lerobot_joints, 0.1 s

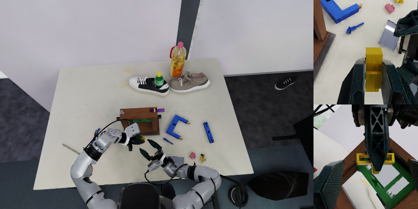R joints -49 -60 85 -21 3 -10 -50, 278 -1 168, 63 73 27, 36 -58 73, 68. L joints -82 56 -57 5 -71 54 -44, 304 12 170, 6 -77 -63, -93 -27 24, 14. Camera 36 -40 1035, 47 -3 -88, -5 -100 1
{"right_j1.pos": -48.8, "right_j2.pos": -59.6, "right_j3.pos": 84.6, "right_j4.pos": -21.5, "right_j5.pos": 3.4, "right_j6.pos": -10.4, "right_j7.pos": -50.2, "right_grip.pos": 83, "left_j1.pos": -81.7, "left_j2.pos": 55.6, "left_j3.pos": -56.6, "left_j4.pos": 5.1, "left_j5.pos": -71.1, "left_j6.pos": 53.7, "left_j7.pos": -44.4, "left_grip.pos": 17}

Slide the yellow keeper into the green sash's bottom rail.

{"right_j1.pos": -50.2, "right_j2.pos": -58.1, "right_j3.pos": 83.9, "right_j4.pos": -20.8, "right_j5.pos": 5.6, "right_j6.pos": -8.8, "right_j7.pos": -48.9, "right_grip.pos": 83, "left_j1.pos": -81.7, "left_j2.pos": 55.6, "left_j3.pos": -56.6, "left_j4.pos": 5.1, "left_j5.pos": -71.1, "left_j6.pos": 53.7, "left_j7.pos": -44.4, "left_grip.pos": 0}
